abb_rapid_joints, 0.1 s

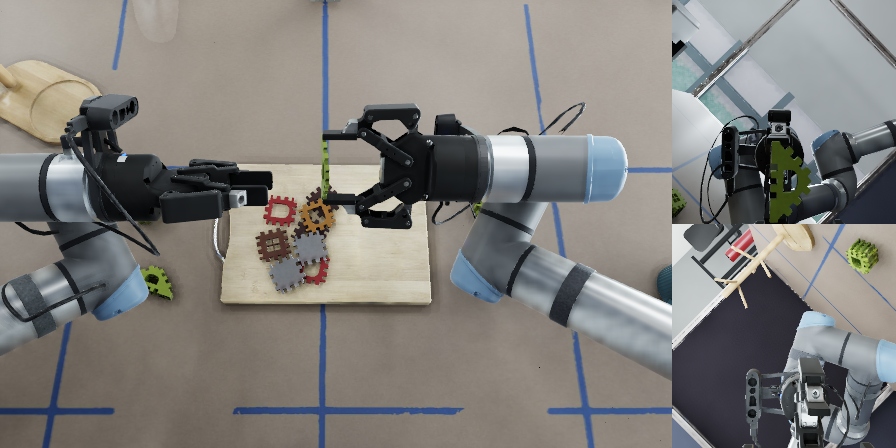R joints 37 -49 62 36 114 161, 456 -13 292, 1 100 0, -71 1 -71, 73. L joints -37 -126 -67 -219 -113 -73, 432 59 293, 0 -100 -1, -70 -1 72, 49. Camera 195 -17 815, 35 -1 -94, -1 -100 1
T_ROB_R: MoveAbsJ [37.0,-49.3,62.0,36.0,114.4,160.8], vmax, fine, tool0;
T_ROB_R: g_MoveTo 72.7;
T_ROB_L: MoveAbsJ [-37.0,-125.8,-67.4,-218.7,-113.4,-72.5], vmax, fine, tool0;
T_ROB_L: g_MoveTo 49.3;

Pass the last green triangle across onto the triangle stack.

T_ROB_R: MoveAbsJ [36.9,-49.3,62.0,36.1,114.4,160.9], vmax, fine, tool0;
T_ROB_R: g_MoveTo 58.5;
T_ROB_L: MoveAbsJ [-37.1,-126.3,-66.9,-219.5,-113.8,-72.0], vmax, fine, tool0;
T_ROB_L: g_MoveTo 49.5;
